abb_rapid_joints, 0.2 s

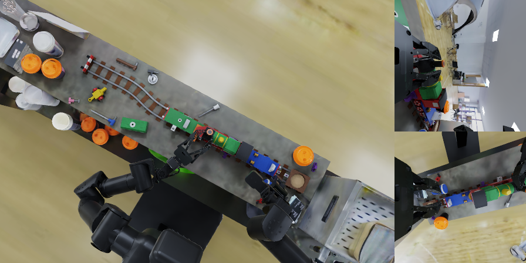R joints -119 -50 94 -126 -43 87 54, 450 -207 188, 26 -1 -96, 94 -20 26, 28. L joints 7 37 -18 -142 33 24 25, 487 105 148, 95 -31 -2, -31 -95 -1, 36. Camera 389 102 1438, 6 4 -100, 52 -85 0
T_ROB_R: MoveAbsJ [-119.5,-50.0,93.7,-126.2,-43.3,87.3,53.5], vmax, fine, tool0;
T_ROB_R: g_MoveTo 28.4;
T_ROB_L: MoveAbsJ [6.8,37.3,-17.6,-142.4,32.9,24.3,24.7], vmax, fine, tool0;
T_ROB_L: g_MoveTo 35.7;

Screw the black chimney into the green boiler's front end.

T_ROB_R: g_MoveTo 30.1;
T_ROB_L: MoveAbsJ [6.9,37.3,-17.4,-142.3,32.9,24.0,24.6], vmax, fine, tool0;
T_ROB_L: g_MoveTo 35.9;
